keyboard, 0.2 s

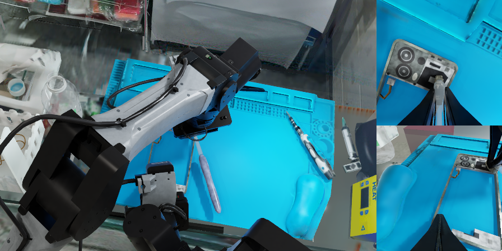R 3 830 319, -17 45 88, 98 1 19, 0. L 78 822 437, -4 97 23, 96 -3 28, 12. Camera 852, 8 88 47, 100 -9 0

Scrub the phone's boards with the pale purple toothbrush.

L> a20 r1 w4 x12
